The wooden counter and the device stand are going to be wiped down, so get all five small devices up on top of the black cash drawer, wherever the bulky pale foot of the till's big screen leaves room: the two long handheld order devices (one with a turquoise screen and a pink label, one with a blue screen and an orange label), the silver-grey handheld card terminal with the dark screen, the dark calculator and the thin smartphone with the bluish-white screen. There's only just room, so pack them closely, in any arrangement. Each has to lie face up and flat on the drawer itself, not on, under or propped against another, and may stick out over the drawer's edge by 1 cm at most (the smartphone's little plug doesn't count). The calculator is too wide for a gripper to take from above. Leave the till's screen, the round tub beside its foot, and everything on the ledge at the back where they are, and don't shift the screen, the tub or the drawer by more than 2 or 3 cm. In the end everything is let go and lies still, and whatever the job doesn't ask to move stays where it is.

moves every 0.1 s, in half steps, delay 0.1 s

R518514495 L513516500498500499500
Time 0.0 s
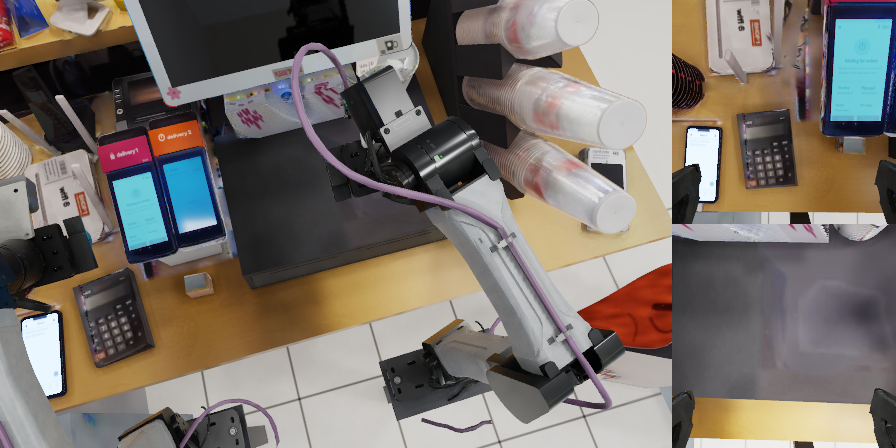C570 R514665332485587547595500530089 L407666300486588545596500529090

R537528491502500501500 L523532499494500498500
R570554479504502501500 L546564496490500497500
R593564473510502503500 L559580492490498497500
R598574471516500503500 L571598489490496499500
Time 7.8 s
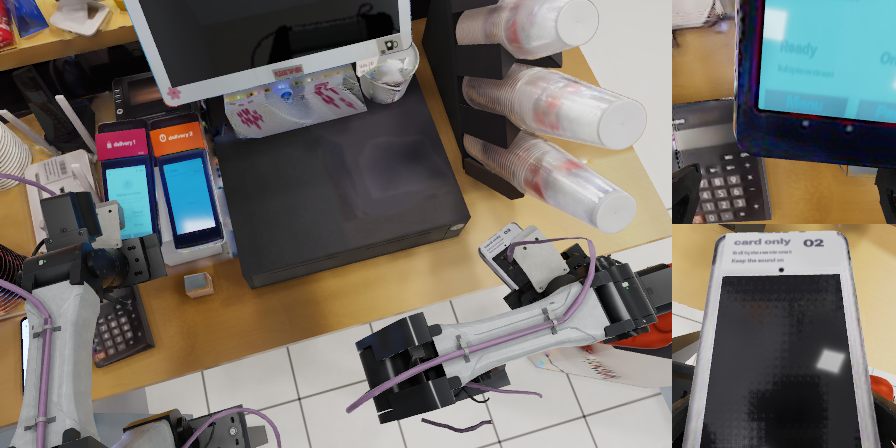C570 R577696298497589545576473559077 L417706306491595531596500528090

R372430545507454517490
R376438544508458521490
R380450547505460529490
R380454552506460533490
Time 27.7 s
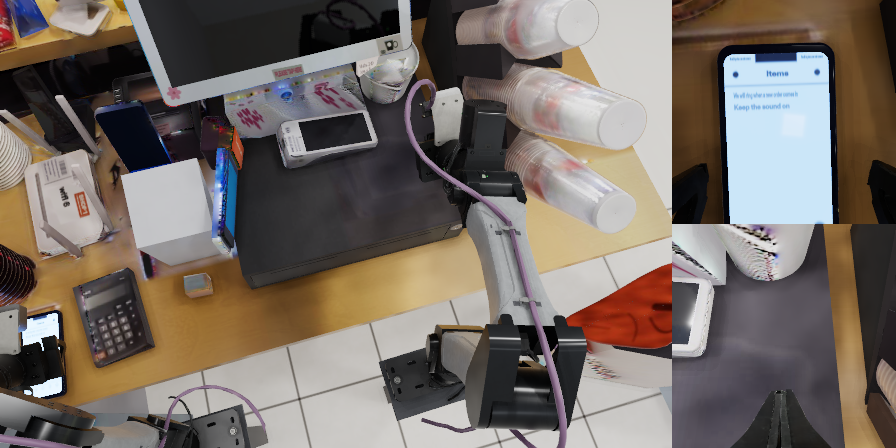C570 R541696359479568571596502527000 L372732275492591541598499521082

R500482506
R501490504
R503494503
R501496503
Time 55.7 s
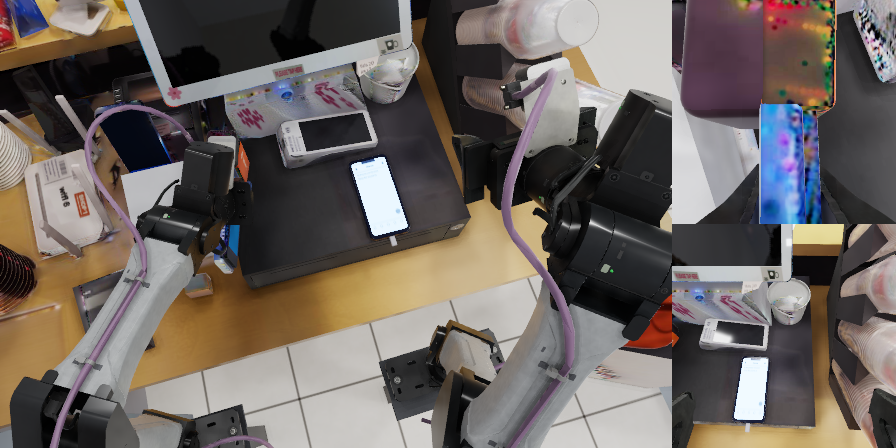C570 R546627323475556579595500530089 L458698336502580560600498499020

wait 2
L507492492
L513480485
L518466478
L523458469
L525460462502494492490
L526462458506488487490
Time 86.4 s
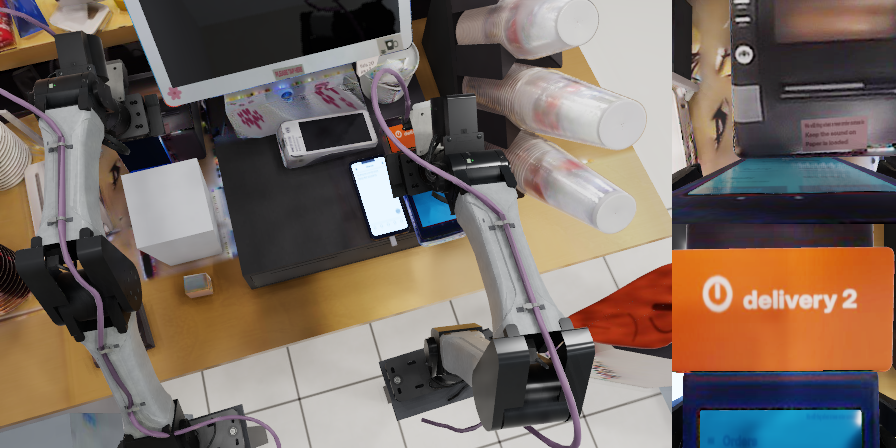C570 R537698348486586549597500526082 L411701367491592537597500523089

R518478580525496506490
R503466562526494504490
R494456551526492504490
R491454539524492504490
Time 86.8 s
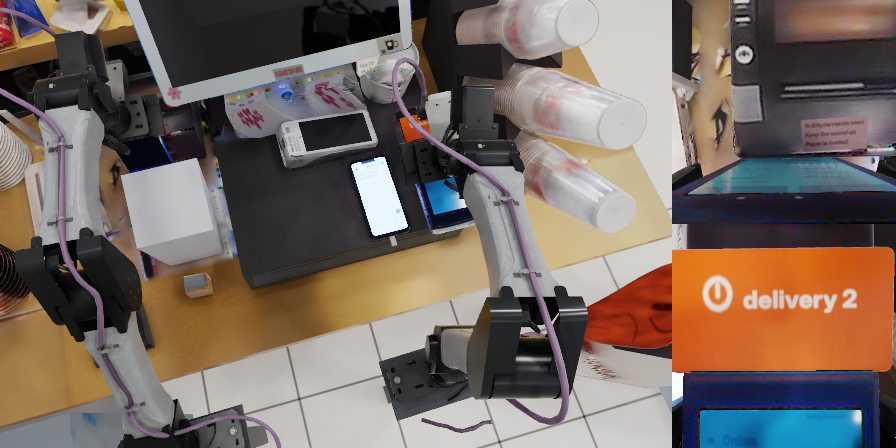C570 R542701354487585551597500525082 L411701367491592537597500523089

R493458534520494504490
R494460532518496504490
R495460530518496504490
R495462528516498503490
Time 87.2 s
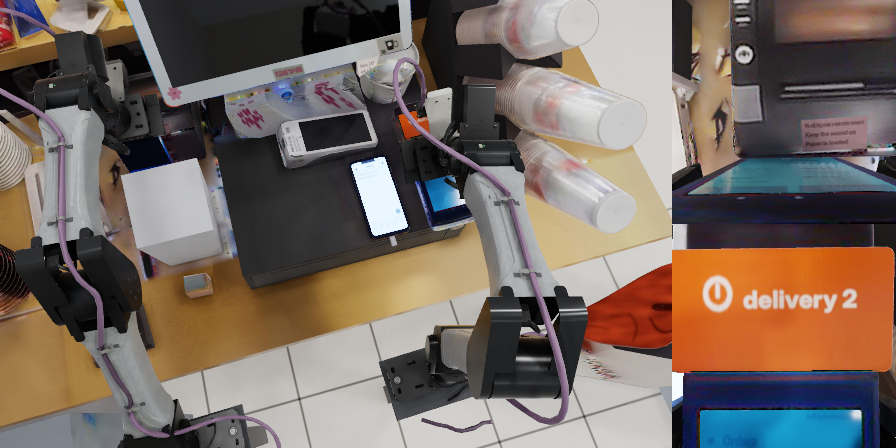C570 R542700356485584553596500526082 L411701367491592537597500523089

R496464524514498502490
R496472518510498501490
R499486510506500500490
hold
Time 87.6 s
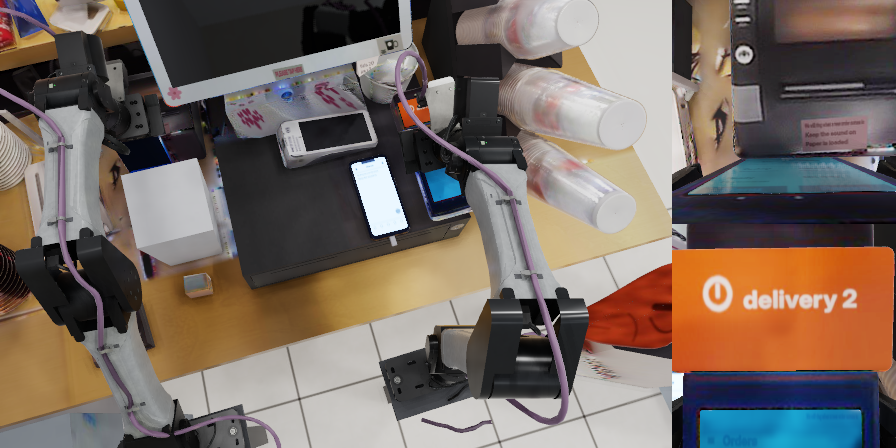C570 R541696359484580558596500528082 L411701367491592537597500523089

hold
R501502496
R501502496
R501502496
R501502496
hold
R501502496
hold
R501502496
R499514502 L501498498
R498528506 L502498494
R497542510 L502498494
R496554513496502501490 L501496496
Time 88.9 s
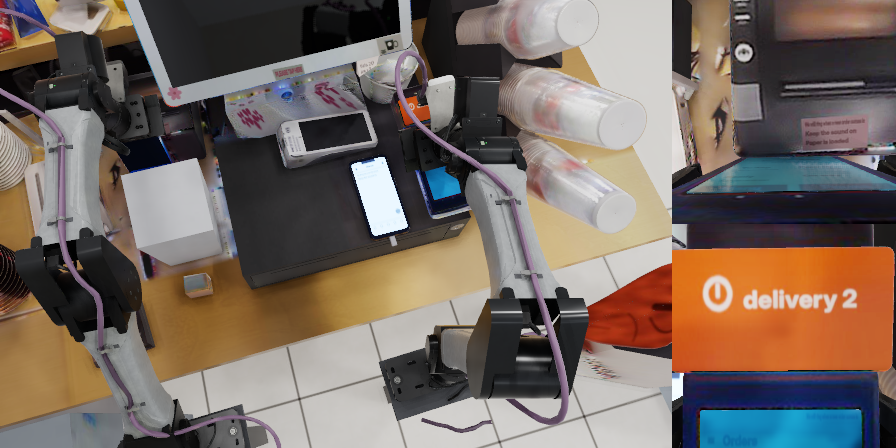C570 R541696360484579559596499527082 L411702366491593537597500523089

R493556515 L500494500
R492554518 L500494500
R492546512 L499494502
R492540510 L499494502
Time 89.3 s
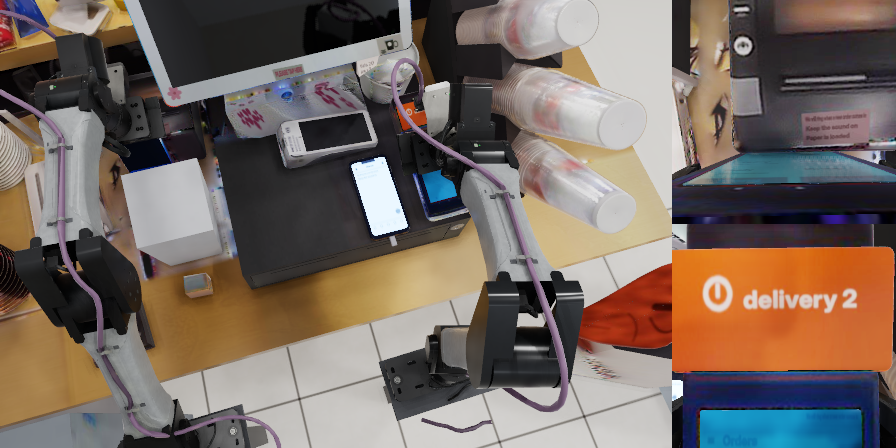C570 R541703361484580558596499527082 L411702366491593536597500523089

R496536507 L499494504504500501460
R496536505 L499494502504500501460
R495532503 L499496502502500501460
R496528501 L499496502502500501460
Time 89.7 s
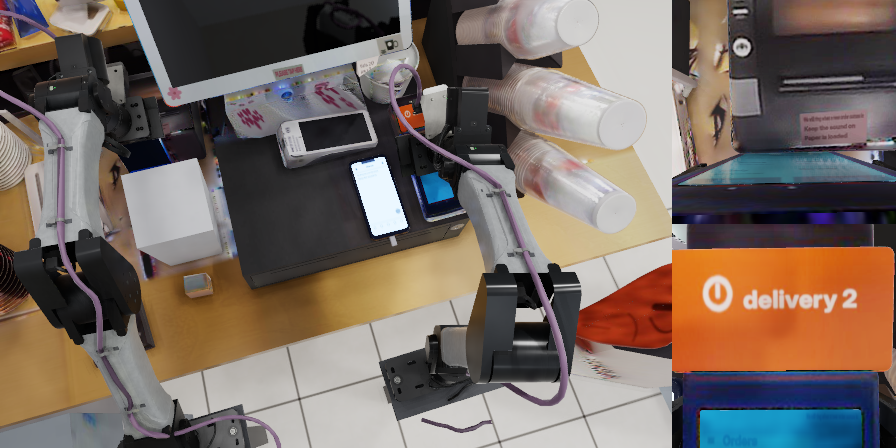C570 R541706362484580559596499527082 L412702366492593537597500522082

R496522501 L499496502502500501460
R496522501 L499496502
R496522501496502501514 L499496502
R496522499496502501508 L499496502
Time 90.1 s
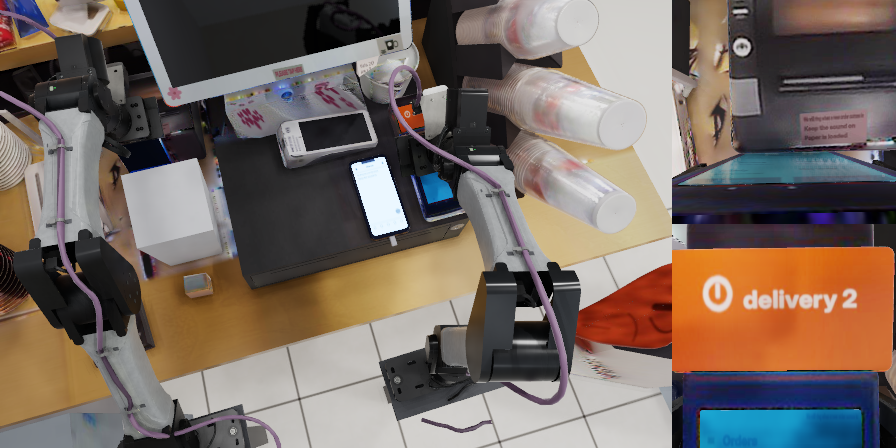C570 R541706362484579559596499527082 L412701366492593537597500522082

R497520497496500501507 L499496502
R499526489490500499500 L499496502
R500532481485500499500 L499496502
R500530479485500499500 L499496502
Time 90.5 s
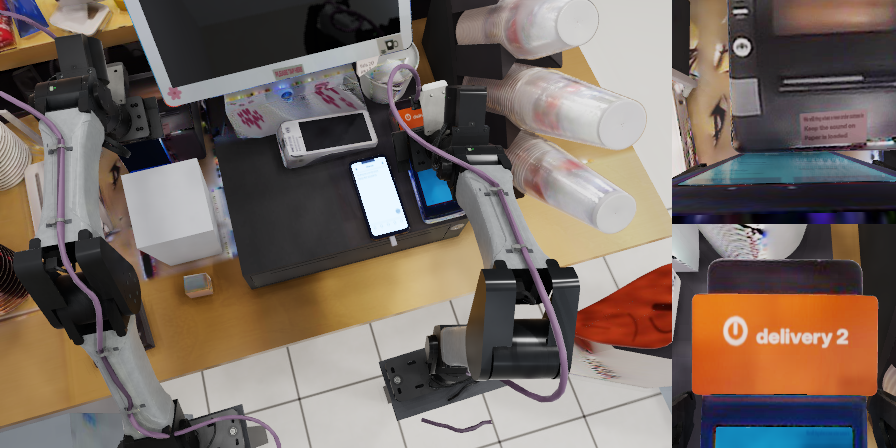C570 R540705365484577562596499526088 L412701366492593537597500522082

R500522481489500501500 L499496502
R501512485492500499500 L499496502
R501506490 L499496502
R500504494
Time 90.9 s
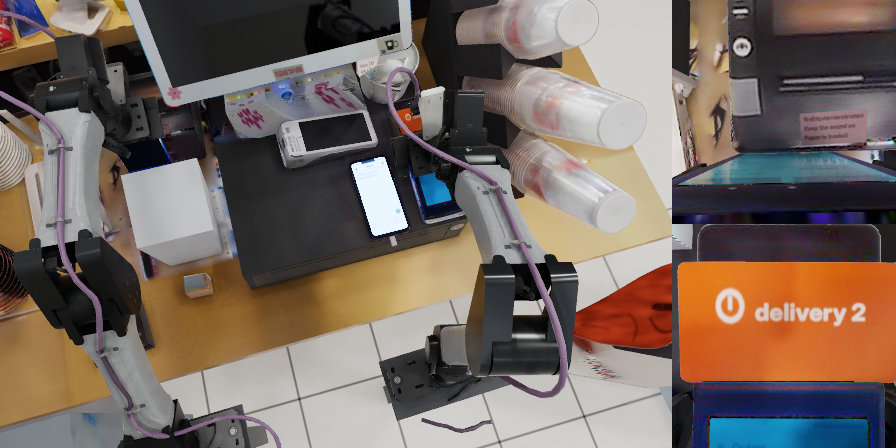C570 R540708363484579559596500526088 L412701366492593537597500522082

R499484496
R498466499
R499446502
R498428506
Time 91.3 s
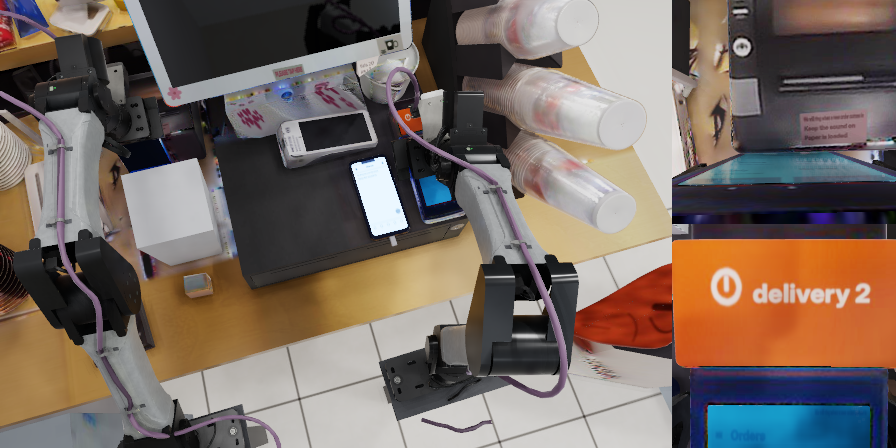C570 R541708361485582556597500526088 L412701366492593537597500522082

R496416505508500502500
R496410501508498502500
R494414494508498502500
R491420489508498502500
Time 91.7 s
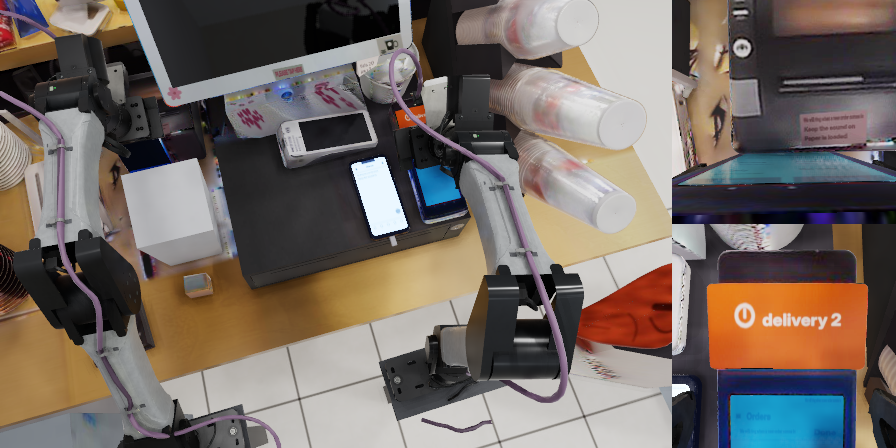C570 R541700362485582556597500526088 L412701366492592537597500522082

R492436485508496502500
R494444487508496502500
R496438486508496502500
R496426486511496506500
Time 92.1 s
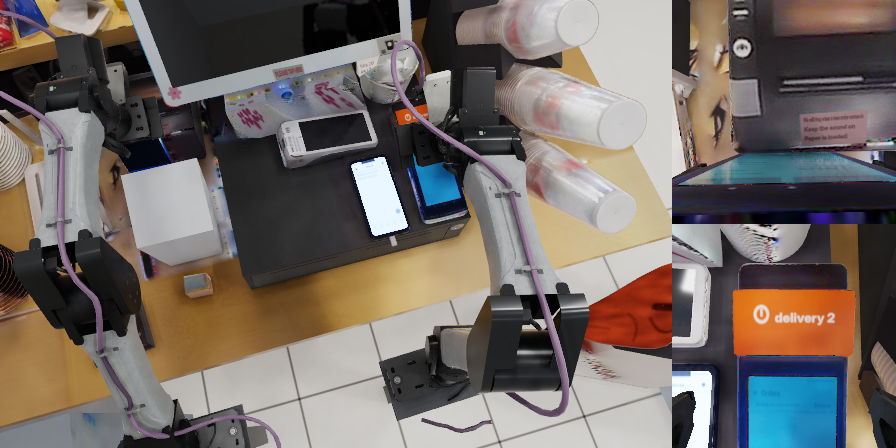C570 R540694359485582555596500526088 L412701366492592537597500522082

R501392471515494507500
R506366456518494508500
R513340435522492509500
R520330420523492507500
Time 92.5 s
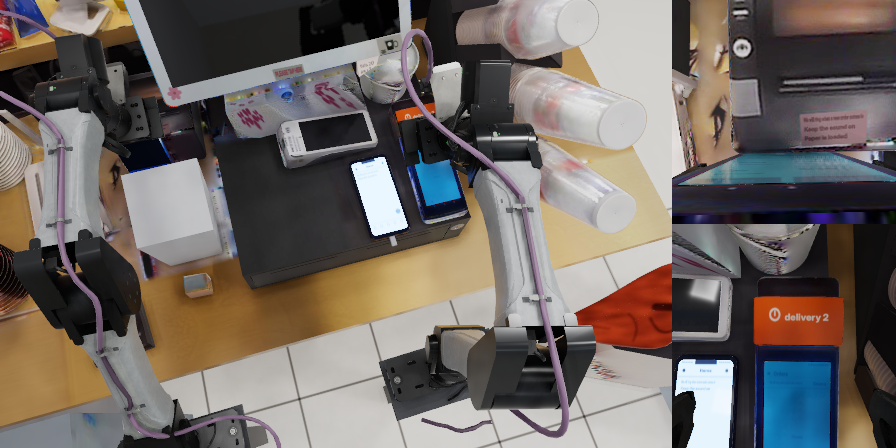C570 R540680355482579559596502527088 L412701366492592537597500522082

R518334405523490507500
R514342399521488507500
R507354393519488506500
R502358391521490507500
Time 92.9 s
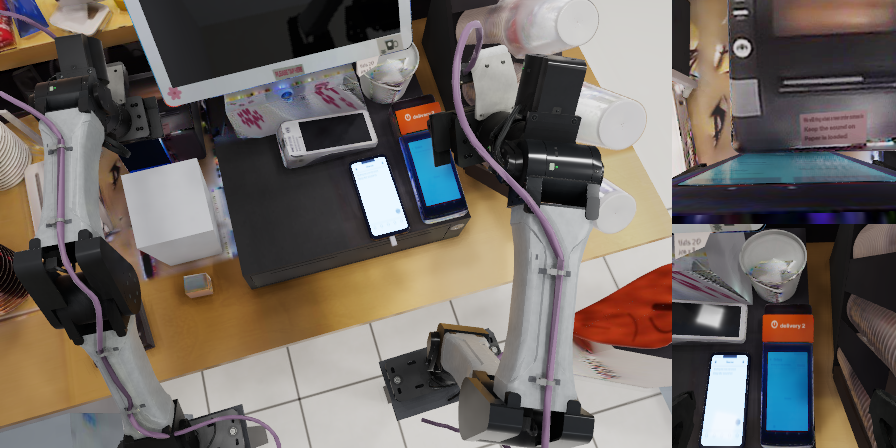C570 R546653343480569569596501527088 L412701366492592537597500522082

R494378397519490506500
R487394405519490506500
R482424425515490505500
R481444443511490504500
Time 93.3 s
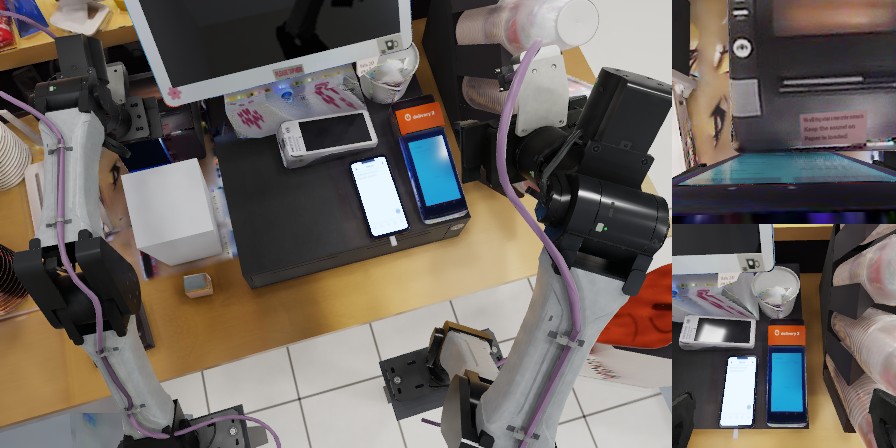C570 R548633329479560577597500526088 L412701366492592537597500522082

R480470464508490502500
R483482480506490502500
R487488489504492499500
R492488493507494498500
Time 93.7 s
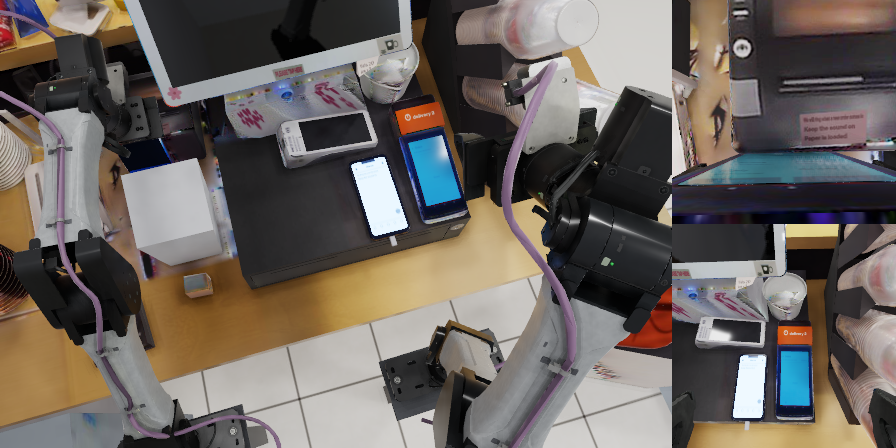C570 R546629323477558578596501527088 L412701366492592537597500522082

R493484496509494497500
R495484496509496497500
R494486498507496498500
R498488499505498497500
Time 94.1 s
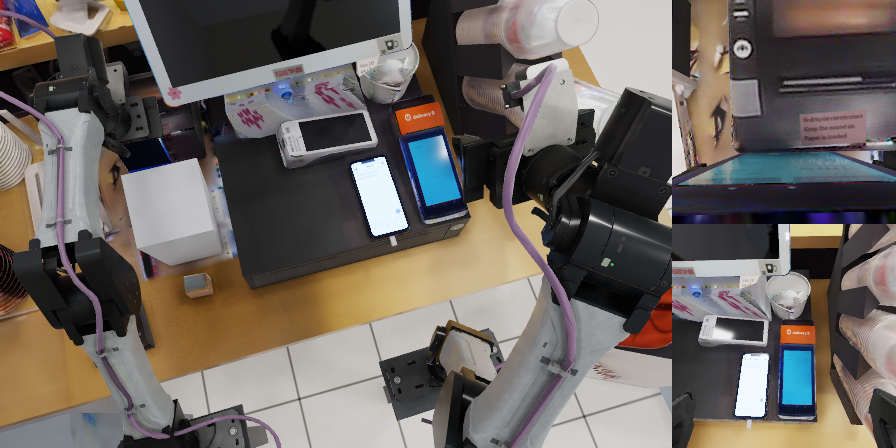C570 R546629323476558578596501529088 L412701366492592537598500522082

R497490501
R500494500
hold
hold
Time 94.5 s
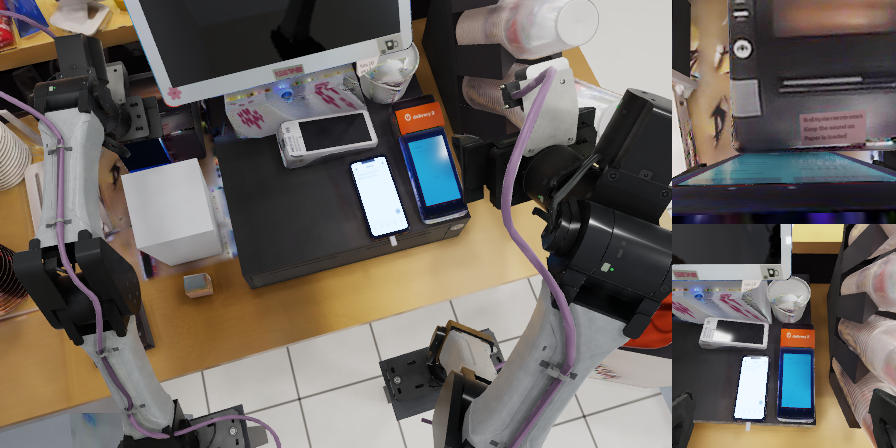C570 R546627323476557579595500530088 L412701366492592537598500522082

hold
L501498496504500501490
L503496490508500502490
L505492485511500504490
L506492483513500504490
L506490489513500504490
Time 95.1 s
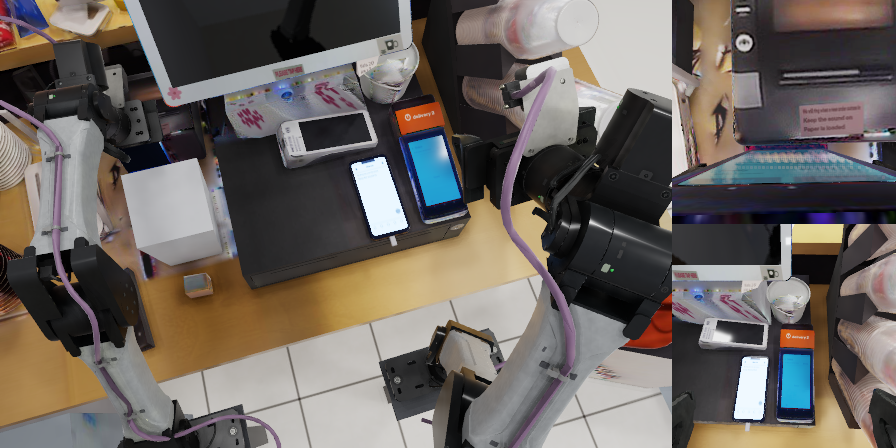C570 R546627323476557579595500530088 L412700364491591541598500522082

L504490495511500504490
L503490499510500503490
L503492499508500502490
L504492495508500502490
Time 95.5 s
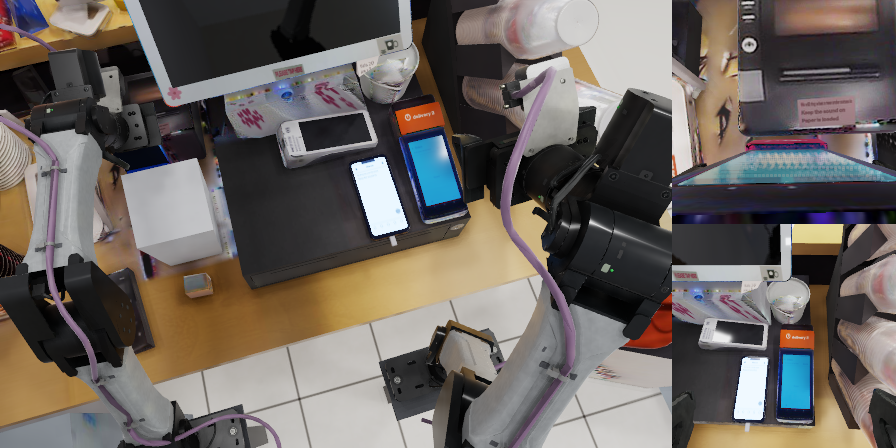C570 R546627323476556579595500530088 L412696362490588547598500522082

L504494493506500502490
L503498497
L504504501
L503510505
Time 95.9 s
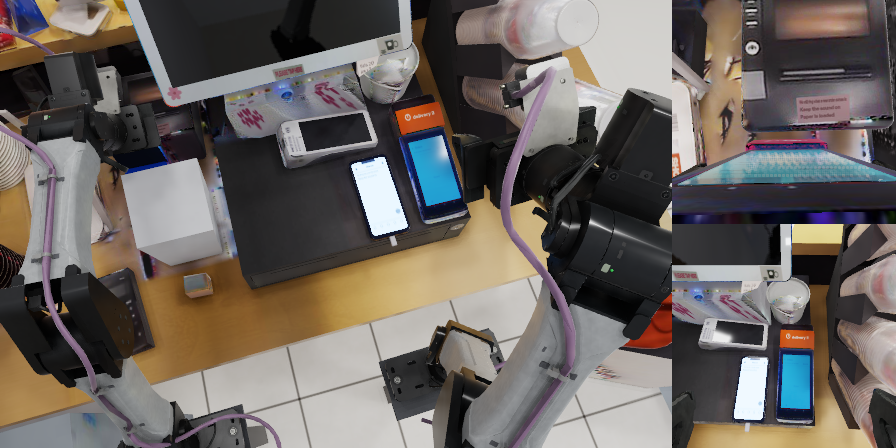C570 R546627323476556579595500530088 L413694361489586550598500522082

L503514503
L504514501
L504514501
L504512501
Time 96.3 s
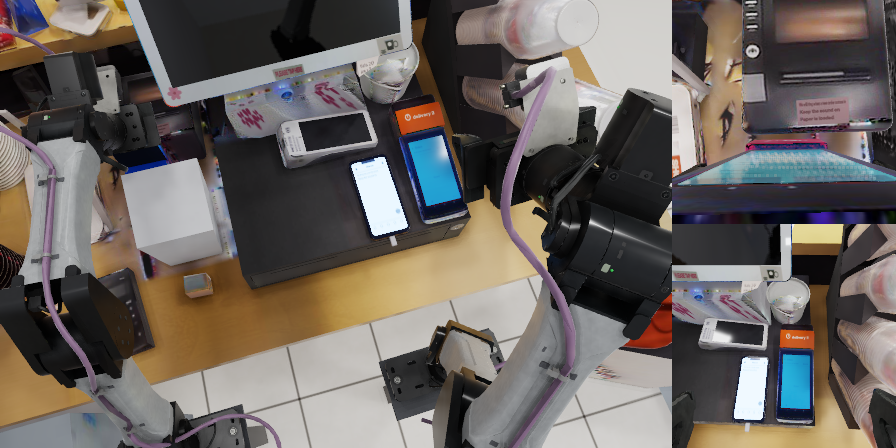C570 R546627323476556579595500530088 L413694361489586550598500522082

L504508501
L501506503
L499506502
L500506500
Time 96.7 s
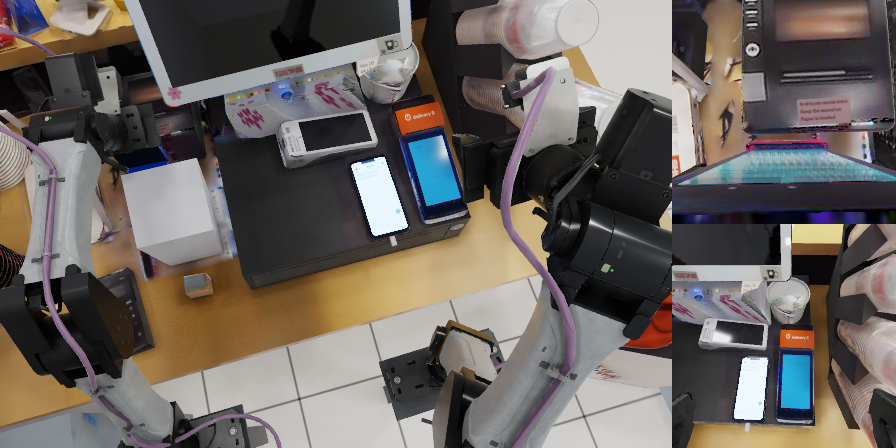C570 R546627323476556579595500530088 L413694361489586550597500522082

L502506501
L500506500
L500506500
L500506500
L500506500
L500506500
L500504500
L501492498500500500490
L501480496502500501490
L502466494504500501490
L503452490508500502490
L501440490510500503490
L502426488512500502490
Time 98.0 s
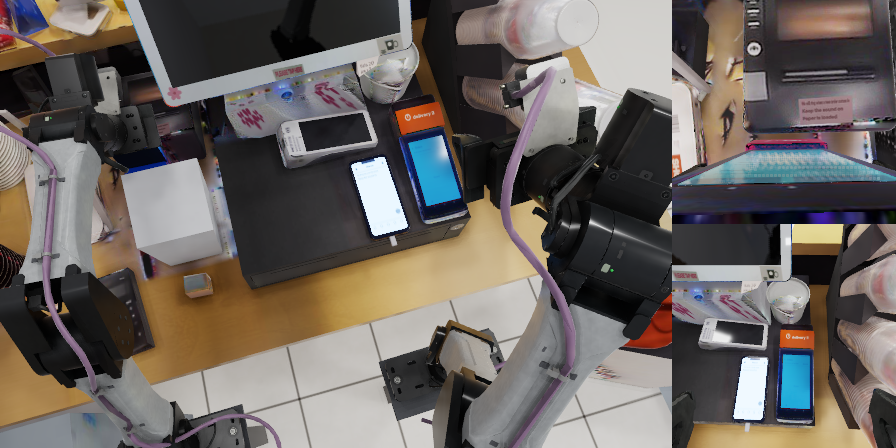C570 R546627323476556579595500530088 L412694361488586550597500523082

L504414489514500502490
L504408489516500503490
L504402489518500504490
L504402489518500504490
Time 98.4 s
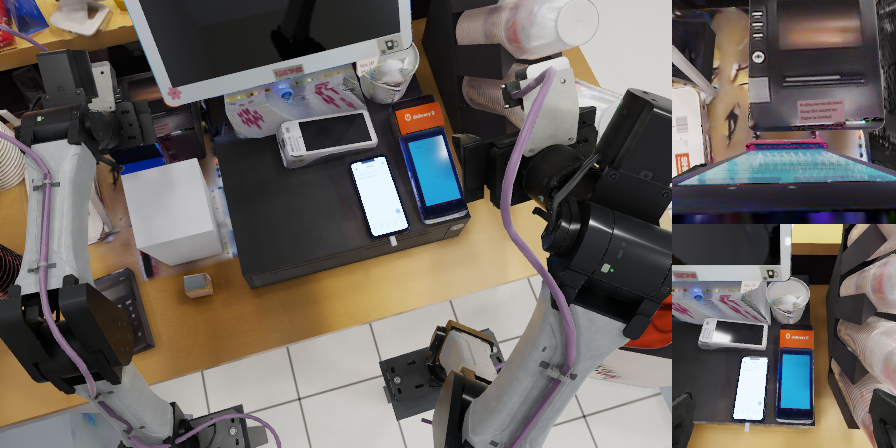C570 R546627323476556579595500530088 L412688360488584552597500523082

L504402487518500504490
L504402489520500504490
L504402487520500504490
L504400487520500504490
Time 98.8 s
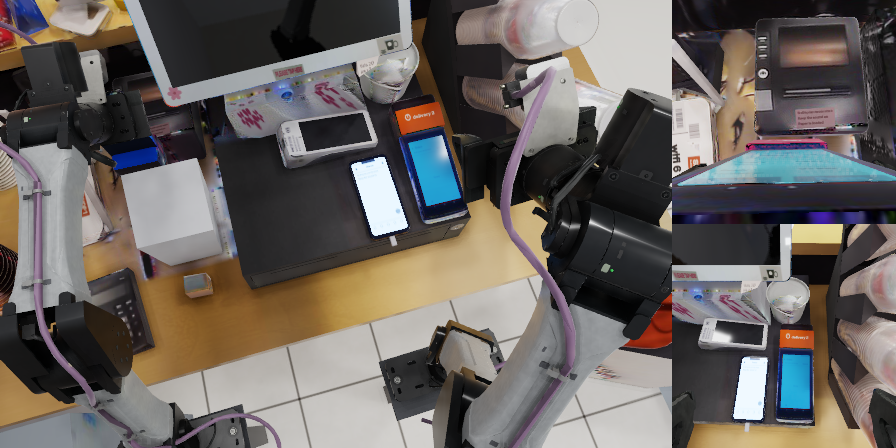C570 R546627323476556579595500530088 L413679359487581557597500523082

L506398489522500505490
L506396487522500505490
L507396485523500506490
L507394485523500506490
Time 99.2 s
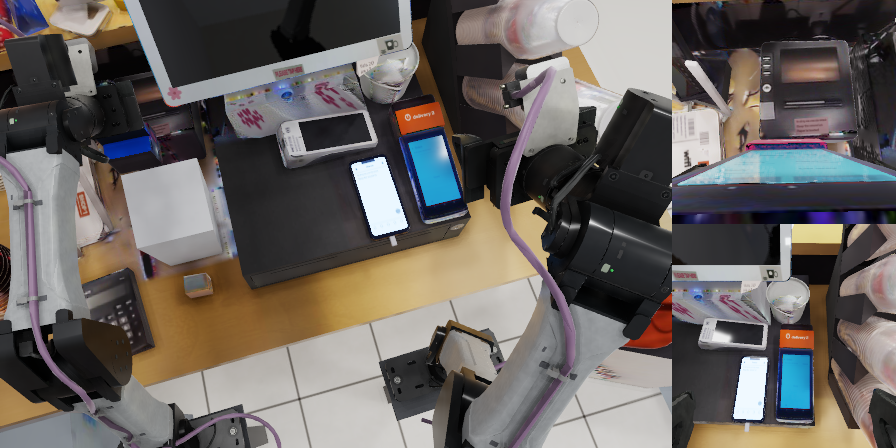C570 R546627323476556579595500530088 L413670358485577562597500523082

L507392483525500506490
L507390483525500506490
L516402465523500506490
L523410449523502506490
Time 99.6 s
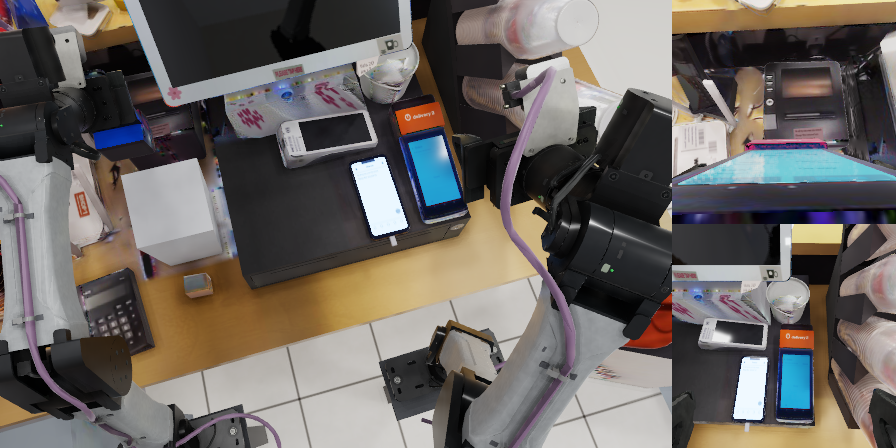C570 R546627323476556579595500530088 L413661356484572567597501523082

L531430430520502504490
L534448421518500504490
L533462424516500503490
L532468433518498502490
